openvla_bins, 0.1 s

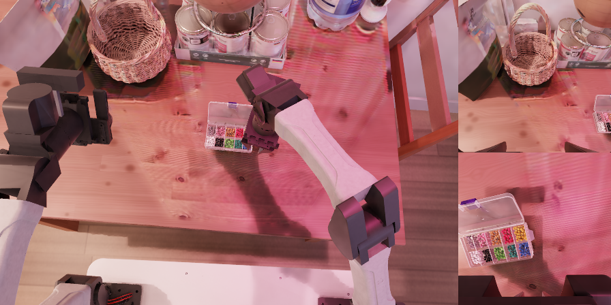R 61 -7 885, -5 16 98, 95 31 0, 23. L -273 -65 729, 6 -55 83, 100 8 -2, 74. Camera 933, 1 -31 -95

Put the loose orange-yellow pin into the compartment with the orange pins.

132 133 125 135 127 115 91 128 128 128 128 128 128 255
